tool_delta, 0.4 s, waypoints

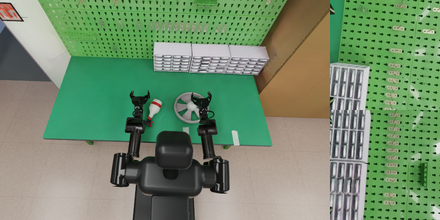R 290 1143 791, -4 -10 99, 100 -6 4, 107. L -155 1151 803, 2 -9 100, 99 -10 -3, 107. Camera 1397, 2 88 48, 100 -2 0

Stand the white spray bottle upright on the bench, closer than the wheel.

L494502493499493520455
